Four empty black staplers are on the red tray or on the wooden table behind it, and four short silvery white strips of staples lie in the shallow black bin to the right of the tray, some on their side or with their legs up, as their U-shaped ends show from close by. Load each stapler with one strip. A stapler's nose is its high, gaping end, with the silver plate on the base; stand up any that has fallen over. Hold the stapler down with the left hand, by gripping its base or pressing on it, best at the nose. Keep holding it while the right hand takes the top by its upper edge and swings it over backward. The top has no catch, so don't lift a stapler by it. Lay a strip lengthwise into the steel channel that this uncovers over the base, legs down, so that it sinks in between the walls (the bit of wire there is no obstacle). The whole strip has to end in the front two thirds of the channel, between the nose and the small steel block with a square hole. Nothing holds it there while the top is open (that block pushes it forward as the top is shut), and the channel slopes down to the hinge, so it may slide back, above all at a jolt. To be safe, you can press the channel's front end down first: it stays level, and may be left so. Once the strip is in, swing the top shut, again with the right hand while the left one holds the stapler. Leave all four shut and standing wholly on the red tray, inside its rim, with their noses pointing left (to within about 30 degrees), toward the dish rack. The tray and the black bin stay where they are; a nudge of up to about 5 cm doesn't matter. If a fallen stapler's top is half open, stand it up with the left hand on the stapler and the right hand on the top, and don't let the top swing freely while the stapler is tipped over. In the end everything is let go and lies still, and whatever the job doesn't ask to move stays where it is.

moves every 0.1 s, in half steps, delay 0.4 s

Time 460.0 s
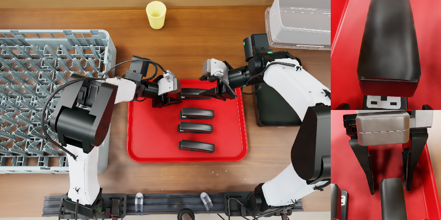C572 R527665322422563505507502600052 L509693327586550504506497400047

R530484482 L503378525527508480500
R529488481502502501500 L505378526525508479500
R529486481 L506374528525506479500
R525484484506504502500 L507370533527506478500
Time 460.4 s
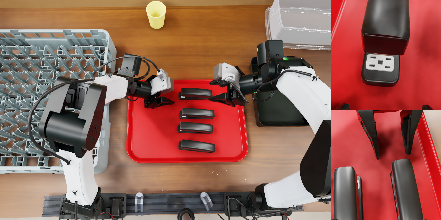C572 R534663317423563508512502599052 L504689324584555502507492401047

R523486485506504502500 L511372534527506478500
R517490489 L511382534526506478500
R515490489 L512386530524506477500
R516488487 L511386528523506479500
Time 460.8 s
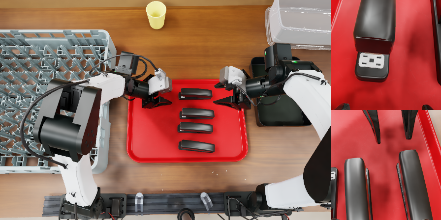C572 R537662314423563508513503599052 L502686323583556500507491401047

R517486483 L512384526521506478500
R516486485 L511382528524506477500
R512490490 L512386530526506478500
R510492495 L514390531526504476500
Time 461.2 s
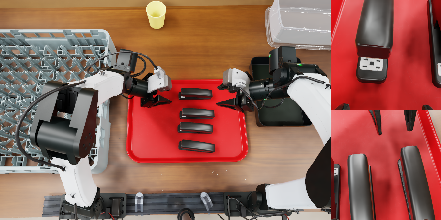C572 R538662312423563509514503599052 L502685322583556499507489401047

R508492497 L515392534526504476500
R508492497 L516394532526504476500
R508492497 L516396532526504476500
R508492497 L514396531526504476500
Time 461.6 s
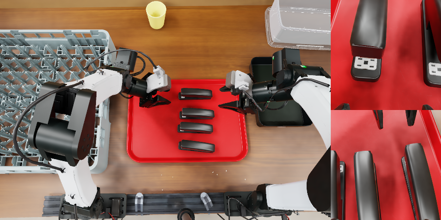C572 R539661311423563509513502599052 L501683322582557498506488401047

R505494498 L515404527523506479500
R503496497 L514430514515506482500
L510462502507506488500
L505488493499504491500
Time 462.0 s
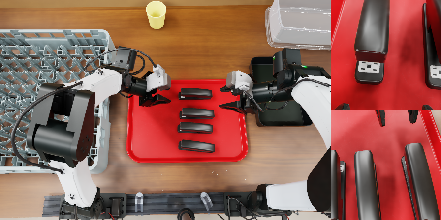C572 R540661311423562510514502599052 L501679324584555501506493400047

L502496494
hold
L499504497
L499504497
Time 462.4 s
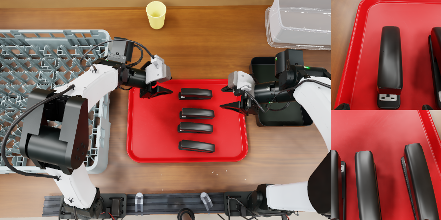C572 R540660311422562511514501599052 L503670326587548503504499400047

L498506499
L498506499
L498504499
L498504499
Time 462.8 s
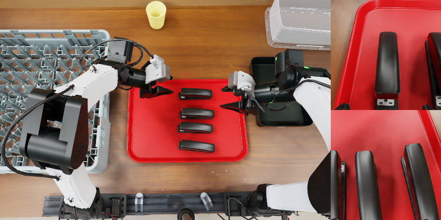C572 R540660310422562511514501599052 L503669326588547502503499400047

L501504498
L501504498
L499504497
L499504497
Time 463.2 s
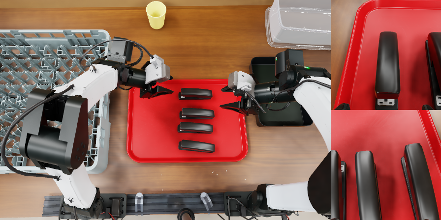C572 R540660310422562511514501599052 L503669326588547502503499400047

L501504498
L501504498
L501504498
L498504499
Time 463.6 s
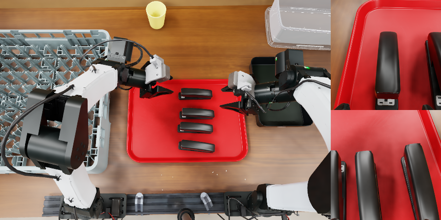C572 R540660310422562511514501599052 L503669326588547502503499400047

L498504499
L500504500
L501504498
L498504499
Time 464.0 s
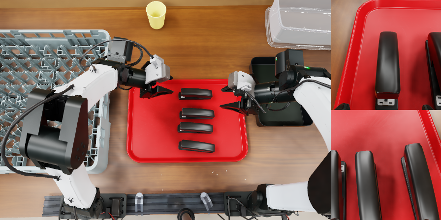C572 R540660310422562511514501599052 L503669326588547502503499400047

done
